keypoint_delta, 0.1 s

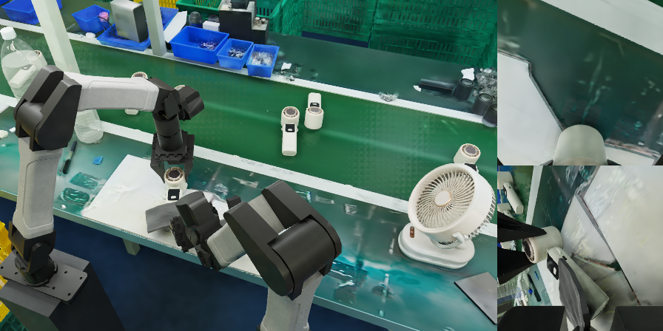R -177 761 561, -34 57 74, 23 82 -52, 7. L -191 771 713, -2 99 11, 100 1 4, 51. Camera 811, 0 71 70, 100 0 0

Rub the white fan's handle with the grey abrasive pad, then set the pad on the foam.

R497491527502495502497484512 L500500500460499498540500502
